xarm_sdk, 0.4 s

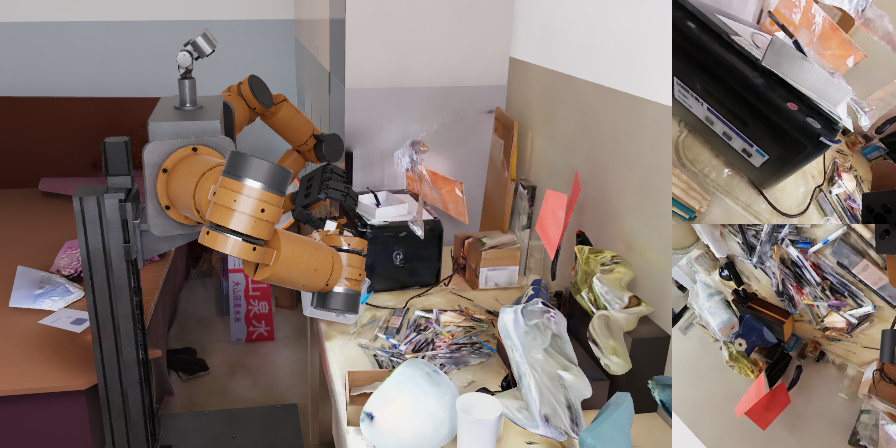R 368 106 163, 81 -31 -50, -44 -88 -17, 7, tips -97 -83 139, -83 -95 140, -51 -99 132, -37 -90 43, -19 -109 34. L 364 275 285, 78 -5 -63, 62 -11 78, 31, tips -96 79 144, -91 110 149, -66 124 146, -37 90 42, -18 109 35. Camera 32 -1706 984, 13 93 -34, 99 -14 0
right.set_servo_cartesian([368.4, 105.8, 162.8, -161.3, -58.0, -42.6])
right.set_gripper_position(40)
right.move_thumb(-97.2, -83.2, 138.9)
right.move_index(-82.5, -95.2, 140.2)
right.move_middle(-51.1, -98.9, 131.7)
right.move_ring(-37.2, -90.1, 42.5)
right.move_little(-19.1, -108.9, 33.6)
left.set_servo_cartesian([363.5, 275.3, 285.1, 128.9, -2.8, 83.7])
left.set_gripper_position(175)
left.move_thumb(-95.8, 78.8, 144.2)
left.move_index(-91.4, 109.9, 149.3)
left.move_middle(-65.9, 124.1, 145.6)
left.move_ring(-37.2, 90.5, 41.5)
left.move_little(-18.2, 109.0, 34.9)

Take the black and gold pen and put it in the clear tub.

right.set_servo_cartesian([361.3, 111.5, 154.7, -158.6, -63.8, -40.7])
right.set_gripper_position(34)
right.move_thumb(-97.3, -83.1, 139.0)
right.move_index(-82.2, -94.9, 140.4)
right.move_middle(-50.6, -98.1, 131.2)
right.move_ring(-37.3, -90.1, 42.1)
right.move_little(-19.2, -109.2, 33.8)
left.set_servo_cartesian([363.5, 275.1, 285.2, 128.9, -2.8, 83.7])
left.set_gripper_position(171)
left.move_thumb(-96.4, 78.6, 144.5)
left.move_index(-91.6, 110.1, 149.4)
left.move_middle(-66.0, 124.4, 145.7)
left.move_ring(-37.2, 90.7, 42.3)
left.move_little(-18.2, 109.2, 35.6)
